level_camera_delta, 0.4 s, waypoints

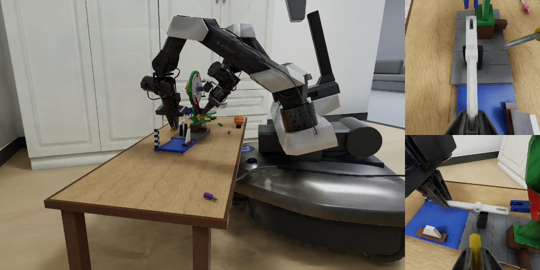R 1 179 1035, -64 77 8, 6 -6 100, 12. L -108 222 986, 11 93 36, 95 1 -31, 11. Camera 600, 0 25 97, 100 0 0

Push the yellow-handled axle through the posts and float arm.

R502532500494514502488 L500500500500500500489
